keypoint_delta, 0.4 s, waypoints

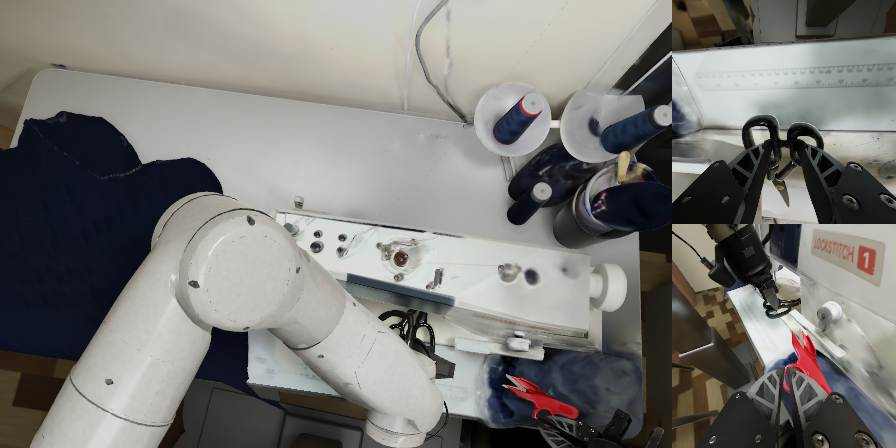R 309 882 -53, -60 64 49, 63 0 77, 6. L 118 937 69, 14 94 30, -98 8 19, 28. Camera 985, 0 96 28, 100 0 0

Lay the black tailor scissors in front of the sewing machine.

R500500500504500504496500496 L470498495534497496479502503
